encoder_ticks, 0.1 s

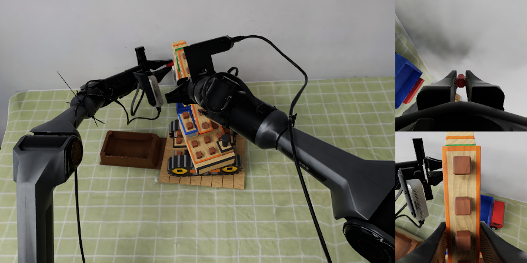R joints 44 112 -98 -35 37 50, 447 37 227, 72 26 -64, 33 -94 -2, 31. L joints 1 146 -112 76 -53 2, 620 119 120, 61 -77 -17, 47 18 86, 11. Camera 13 -3 711, 54 5 -84, 1 -100 -5
2548,3324,936,1651,2473,2621,31,2059,3713,777,2909,1449,2074,11

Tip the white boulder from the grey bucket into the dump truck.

2549,3331,924,1661,2491,2608,27,2058,3714,775,2912,1446,2072,7
